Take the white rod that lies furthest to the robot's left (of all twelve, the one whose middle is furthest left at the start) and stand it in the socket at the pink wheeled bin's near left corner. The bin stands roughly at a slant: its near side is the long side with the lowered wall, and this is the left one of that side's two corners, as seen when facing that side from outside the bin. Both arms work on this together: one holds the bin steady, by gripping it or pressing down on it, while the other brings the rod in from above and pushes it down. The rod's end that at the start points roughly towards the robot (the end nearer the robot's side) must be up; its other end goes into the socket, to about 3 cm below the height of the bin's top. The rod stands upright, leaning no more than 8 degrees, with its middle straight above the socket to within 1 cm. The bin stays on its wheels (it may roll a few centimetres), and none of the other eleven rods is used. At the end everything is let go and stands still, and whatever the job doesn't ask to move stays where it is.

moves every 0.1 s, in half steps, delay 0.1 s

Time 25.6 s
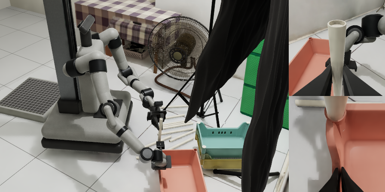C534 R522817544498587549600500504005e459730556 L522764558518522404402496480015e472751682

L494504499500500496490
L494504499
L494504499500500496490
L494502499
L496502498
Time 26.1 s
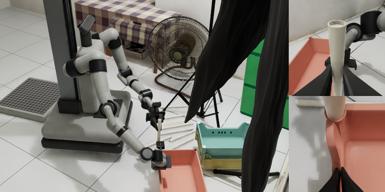C534 R522817544498587549600500504005e459730556 L520766558519522404402499480015e471752683

L498504498
L498506496
L500502496
L500504496
L500504496
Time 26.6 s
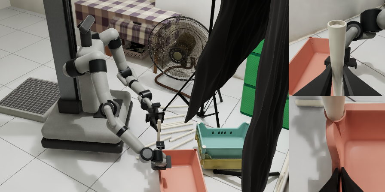C534 R522817544498587549600501504005e459730556 L520767558520521404402500480015e470752683

L500504496
L500504496
L500504496
L500504496
L500504498
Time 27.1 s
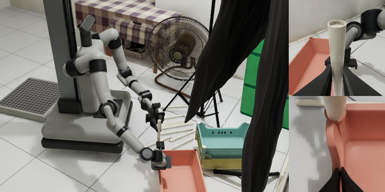C534 R522817543498587549600501504005e459730556 L520767558520521404402500480015e470752683

L500504500
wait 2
R502500500500500500532 L500502500500500500536
R500500500500500500532 L500502500500500500536
R500502502500500500525 L500498500498500500530
R494508503500498502506 L500488498498502498509
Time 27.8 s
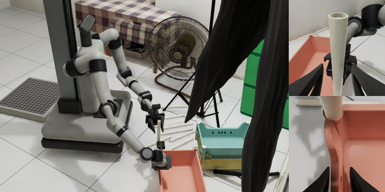C534 R522816543497587549600501504035e459730556 L520769558520522404402500480049e470752682

L500490498
R494506503 L500492498
R492508505 L500494500
R498492496 L499488508
R499478492 L498484518
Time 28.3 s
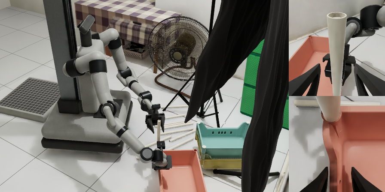C534 R522816544497587549600501504035e459729556 L520769558519521404402500480049e470752684

R502468486 L497480525
R515454472497504494500 L497482525
R518458476497504494500 L498486520
R510468485 L500484518
R509470487 L500480518
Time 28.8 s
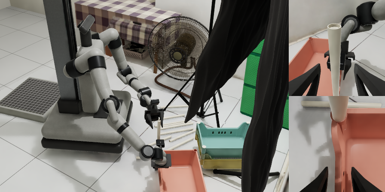C534 R521811541496587549600502504035e461722555 L518764563518521404402500482049e470752688

R509468489 L500476520
R511464487 L500476520
R513466487e501480494 L500480518
R511476493e495490494 L503488512
R505488493 L507496505
